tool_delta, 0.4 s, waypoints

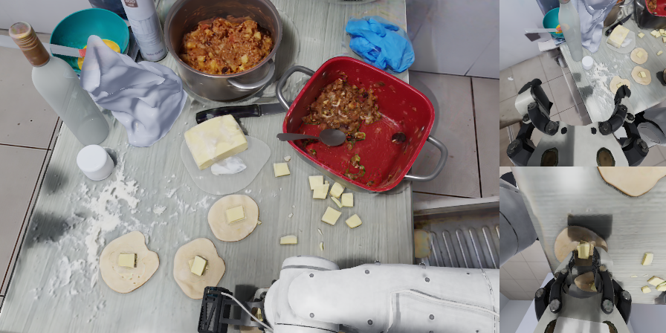R 31 786 57, -18 98 1, 12 1 99, 33. L -410 555 215, 39 58 71, 86 3 -50, 120. Camera 815, 0 92 39, 100 0 0

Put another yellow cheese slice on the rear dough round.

R453555464489512531500
